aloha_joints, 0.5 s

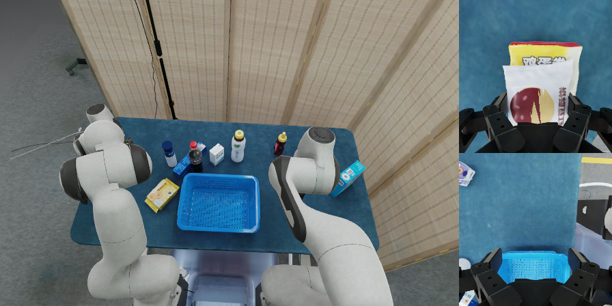R joints -1 -40 1 -153 1 113 44, 334 -247 314, 1 0 -100, -100 -1 -1, 85. L joints 8 29 18 -111 -13 138 143, 561 514 100, 0 -1 -100, -44 90 -1, 71. Camera -109 -13 1206, 54 1 -84, 5 -100 2
[0.140, 0.500, 0.320, -1.942, -0.233, 2.403, 2.491, 0.84, -0.015, -0.704, 0.014, -2.673, 0.019, 1.975, 0.769, 1.00]

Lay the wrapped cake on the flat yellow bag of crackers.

[-0.040, 0.194, 0.374, -2.329, -0.117, 2.503, 2.077, 0.37, -0.015, -0.704, 0.014, -2.673, 0.019, 1.975, 0.769, 1.00]
